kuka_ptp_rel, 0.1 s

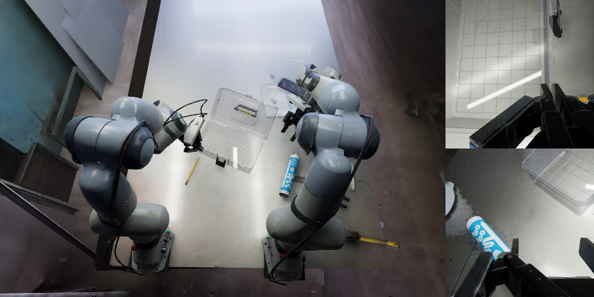R joints -7 27 -7 -103 21 87 49, 465 -304 157, -55 45 -70, 82 44 -36, 72. L joints 2 9 -15 -145 -52 143 -36, 413 111 79, -9 -51 -86, -93 34 -11, 9. Camera -169 -17 1214, 46 1 -89, 5 -100 1

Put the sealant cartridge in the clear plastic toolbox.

R: PTP_REL {A1 0.76, A2 -6.30, A3 0.54, A4 -7.96, A5 -3.78, A6 6.62, A7 -6.11}
L: GRIP(0.1)
